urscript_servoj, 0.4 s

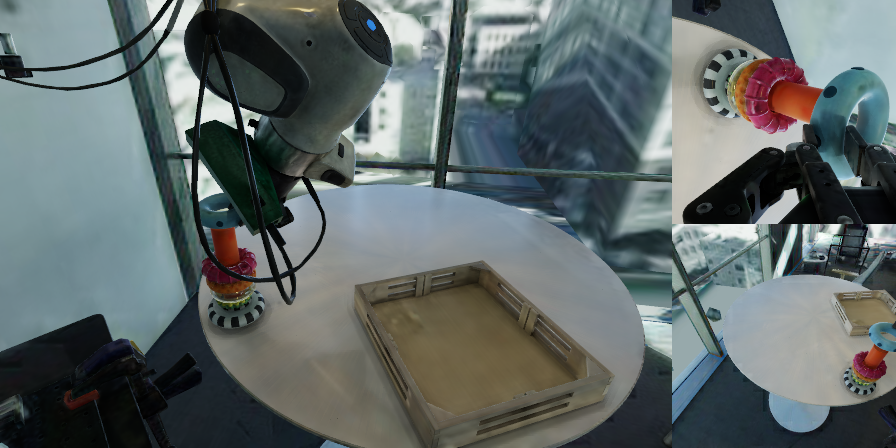R joints -16 -1 6 -140 44 112 -47, 417 77 235, -14 67 -73, -15 72 68, 26. Camera 206 -425 495, 55 69 -48, 78 -63 -1
servoj([-0.2763, -0.0183, 0.1011, -2.4364, 0.7631, 1.9630, -0.8282])
rq_move(179)

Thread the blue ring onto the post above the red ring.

servoj([-0.2570, -0.0466, 0.1197, -2.4809, 0.7878, 2.0102, -0.7996])
rq_move(221)
